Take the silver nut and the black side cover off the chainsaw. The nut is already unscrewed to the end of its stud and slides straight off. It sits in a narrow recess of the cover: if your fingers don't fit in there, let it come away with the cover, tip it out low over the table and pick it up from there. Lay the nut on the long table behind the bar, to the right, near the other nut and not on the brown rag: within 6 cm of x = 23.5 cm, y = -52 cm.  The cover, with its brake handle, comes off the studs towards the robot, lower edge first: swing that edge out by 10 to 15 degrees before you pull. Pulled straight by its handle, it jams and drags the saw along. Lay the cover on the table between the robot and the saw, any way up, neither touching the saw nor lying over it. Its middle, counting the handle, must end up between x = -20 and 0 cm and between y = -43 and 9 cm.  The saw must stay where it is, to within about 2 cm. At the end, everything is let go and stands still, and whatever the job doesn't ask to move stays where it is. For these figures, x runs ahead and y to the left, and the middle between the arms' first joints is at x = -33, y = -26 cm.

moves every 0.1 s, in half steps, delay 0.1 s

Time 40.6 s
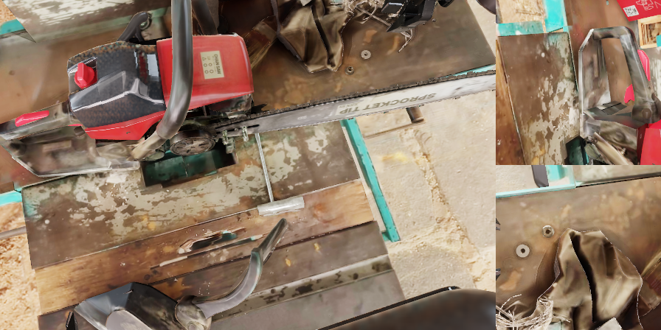C573 R560662362478597498490499599031e614602289 L427664249498559580600500502107e467628130

hold
hold
hold
hold
hold
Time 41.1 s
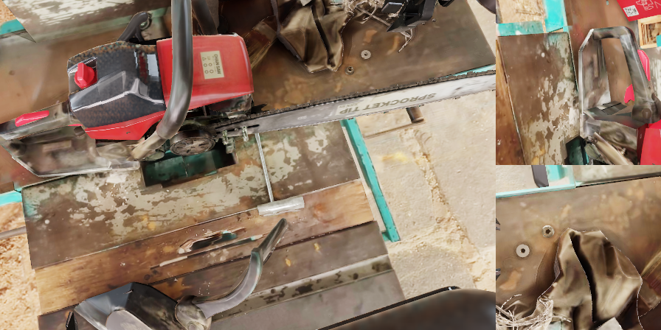C573 R560662362478597498490499599031e614602289 L427664249498559580600500502107e467628130

hold
hold
hold
hold
hold
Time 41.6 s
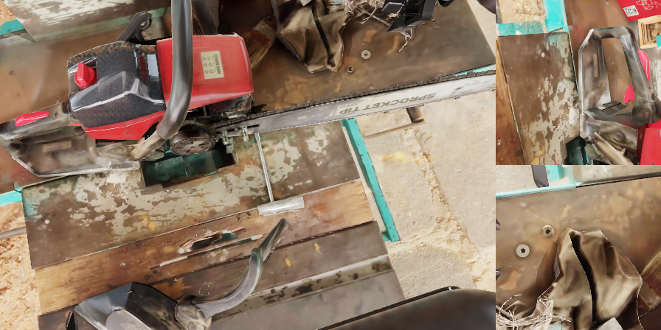C573 R560662362478597498490499599031e614602289 L427664249498559580600500502107e467628130

done
